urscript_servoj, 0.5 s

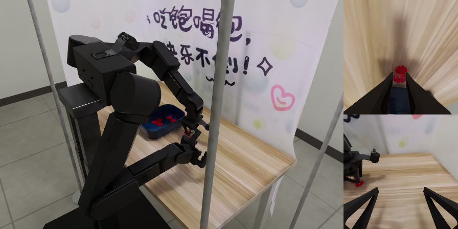R joints 31 4 -2 -124 -6 1 26, 290 -217 92, 93 3 -37, 2 -100 -3, 99. L joints 74 -4 -115 84 81 13 -69, 369 -35 32, -3 11 -99, -95 -30 0, 28. Camera -340 -858 877, 49 67 -56, 81 -59 0
servoj([0.5331, 0.0747, -0.0387, -2.1641, -0.1094, 0.0153, 0.4455]) # right
rq_move(2) # right
servoj([1.2850, -0.0758, -2.0092, 1.4618, 1.4220, 0.2274, -1.2007]) # left
rq_move(185) # left

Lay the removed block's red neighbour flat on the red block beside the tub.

rq_move(1) # right
servoj([1.2675, -0.0642, -2.0170, 1.4411, 1.4120, 0.2231, -1.1884]) # left
rq_move(193) # left
